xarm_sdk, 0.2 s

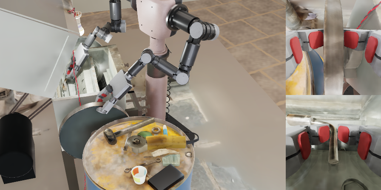R 497 -389 -66, 50 -25 -83, -40 -91 3, 12. L 607 192 78, 62 -29 -73, -42 -91 1, 12. Base. Head -10 60. Camera 1361 1574 1378, -49 -62 -61, -79 62 0
right.set_servo_cartesian([497.4, -388.8, -66.2, 178.1, -33.6, -22.8])
right.set_gripper_position(95)
left.set_servo_cartesian([606.7, 191.8, 78.3, 179.3, -43.5, -24.2])
left.set_gripper_position(94)
base.move(0.0, 0.0, 0.0)
head.move(-9.9, 60.0)

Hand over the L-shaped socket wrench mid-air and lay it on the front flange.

right.set_servo_cartesian([496.2, -388.1, -63.3, 177.9, -34.7, -22.5])
right.set_gripper_position(89)
left.set_servo_cartesian([600.5, 196.0, 76.3, 179.7, -44.5, -24.2])
left.set_gripper_position(83)
base.move(0.0, 0.0, -0.1)
